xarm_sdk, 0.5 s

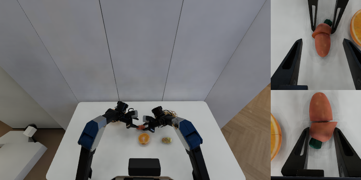R 377 -21 25, 5 72 -69, 100 -6 0, 36. L 378 32 85, 6 -75 -66, -100 -6 -2, 60. Camera -47 11 863, 70 4 -71, 3 -100 -3
right.set_servo_cartesian([377.0, -20.8, 25.0, 179.7, -46.4, 86.7])
right.set_gripper_position(317)
left.set_servo_cartesian([378.4, 32.0, 85.3, -178.4, -48.8, -87.5])
left.set_gripper_position(520)

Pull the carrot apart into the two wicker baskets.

right.set_gripper_position(222)
left.set_servo_cartesian([377.2, 18.4, 25.7, -179.9, -48.3, -85.8])
left.set_gripper_position(488)
